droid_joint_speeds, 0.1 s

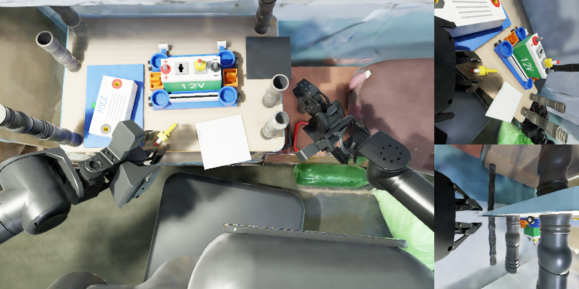R joints -6 -53 50 -95 48 -4 -29, 450 -160 6, 76 65 0, 0 0 100, 28. L joints -103 102 -145 -146 62 28 12, 278 215 21, 51 -44 -74, -65 -76 0, 45. Camera 168 55 730, 16 1 -99, 5 -100 0

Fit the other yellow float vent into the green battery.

[0.00, 0.00, 0.00, 0.00, 0.00, 0.00, 0.00, 0.73, 0.00, 0.01, 0.01, -0.01, 0.00, 0.01, 0.00, 0.56]
